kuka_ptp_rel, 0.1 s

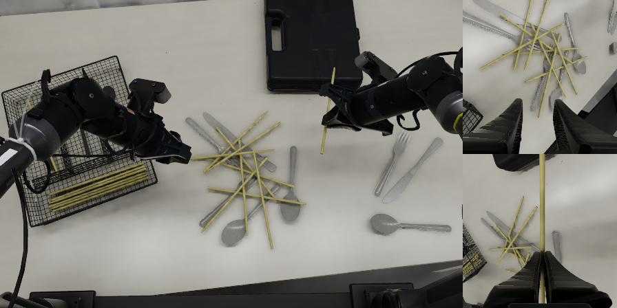R joints -3 100 -62 37 55 -6, 345 -211 135, 16 48 -86, -27 -82 -51, 4. L joints -20 95 -61 -38 56 27, 272 77 161, -1 -54 -84, -44 -75 48, 31. Camera -2 0 849, 37 -3 -93, -3 -100 2

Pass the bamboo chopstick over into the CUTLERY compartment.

R: PTP_REL {A1 1.11, A2 -1.07, A3 2.32, A4 2.75, A5 -0.56, A6 -2.52}
R: GRIP(0.0)
L: PTP_REL {A1 -0.55, A2 0.83, A3 -0.05, A4 -2.75, A5 -0.66, A6 -0.71}
L: GRIP(32.3)
